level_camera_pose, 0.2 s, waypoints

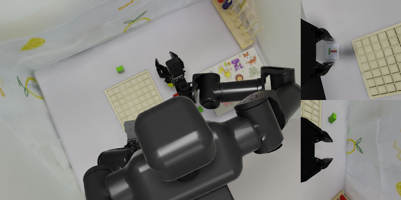R 59 1333 232, -36 57 73, 90 0 45, 58. L -62 1429 -158, 1 100 0, 99 -1 15, 74. Camera 1453, 0 100 4, 100 0 0
R515833308464557573590500545058 L484857211501600500599499515074

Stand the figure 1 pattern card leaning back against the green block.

R515833308464557573590499545058 L484857210501600500599499515073
